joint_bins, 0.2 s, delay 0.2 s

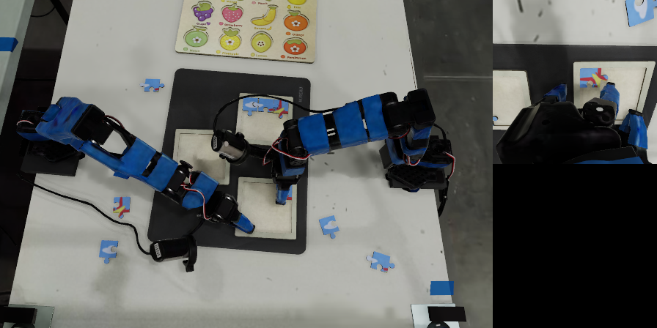R joints -9 18 0 71 81, -54 -91 35, 0 1 -100, -100 -1 0, 52. L joints 22 53 -17 -6 3, -152 -41 28, -33 -80 -50, 19 46 -87, 2. Camera -266 -31 681, 33 1 -94, 7 -100 2

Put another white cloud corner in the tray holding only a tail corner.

103 105 153 124 118 100 128 128 128 128 128 3
